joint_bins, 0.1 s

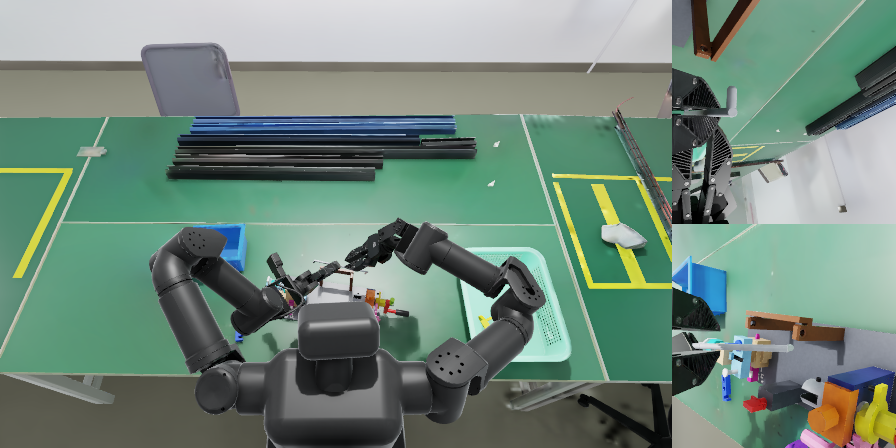R joints -69 -52 68 -115 138 -47 -48, 420 -42 232, -1 65 -76, -100 -1 0, 19. L joints 65 150 28 -144 -171 -54 -37, 417 4 231, 64 -69 -34, 3 -42 91, 6. Camera -161 -12 1384, 54 1 -84, 1 -100 -1

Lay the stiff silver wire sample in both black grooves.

129 129 128 128 128 128 129 48 128 128 128 128 128 128 128 0
